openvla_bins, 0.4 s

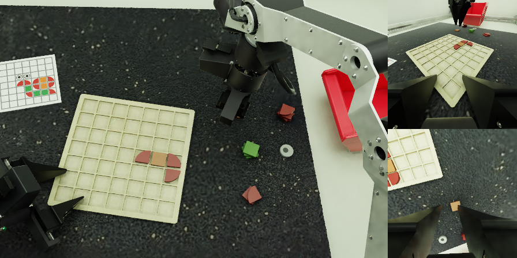R 71 -41 755, -12 46 88, 39 -79 47, 35. L -206 95 689, 58 -17 80, 58 77 -26, 54. Camera 691, 10 -44 -89

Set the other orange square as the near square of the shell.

134 126 135 129 133 132 102 128 128 128 128 128 128 152
